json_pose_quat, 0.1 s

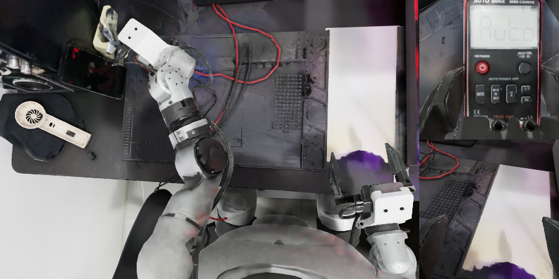R 180 -139 115, 95 17 -26, 18 -98 2, 84. L 384 254 35, 30 46 -83, 83 -55 0, 65. Camera 151 4 708, 9 20 -98, 2 -98 -20
{"right": {"position": [0.180, -0.139, 0.115], "rotation": [0.049, -0.788, -0.079, -0.608], "gripper": 0.084}, "left": {"position": [0.384, 0.254, 0.035], "rotation": [0.139, -0.843, -0.453, -0.255], "gripper": 0.065}}

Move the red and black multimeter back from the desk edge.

{"left": {"position": [0.381, 0.253, 0.032], "rotation": [0.139, -0.845, -0.451, -0.251], "gripper": 0.084}}
